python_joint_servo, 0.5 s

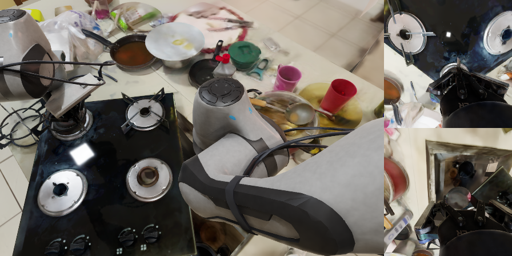R joints 22 5 14 -136 -4 143 -13, 407 -37 126, 1 -2 -100, -78 62 -2, 74. L joints -17 17 22 -121 -8 137 -46, 573 377 132, 0 1 -100, -83 56 1, 4. Camera 148 2 748, 55 2 -84, 4 -100 0
right.servo_j([0.389, 0.095, 0.244, -2.382, -0.064, 2.487, -0.219])
right.gripper.move(0.074)
left.servo_j([-0.300, 0.291, 0.390, -2.112, -0.135, 2.385, -0.801])
left.gripper.move(0.004)

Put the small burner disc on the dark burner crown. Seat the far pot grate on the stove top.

right.servo_j([0.474, 0.259, 0.270, -2.163, -0.107, 2.418, -0.031])
right.gripper.move(0.060)
left.servo_j([-0.301, 0.291, 0.390, -2.112, -0.147, 2.385, -0.801])
left.gripper.move(0.000)
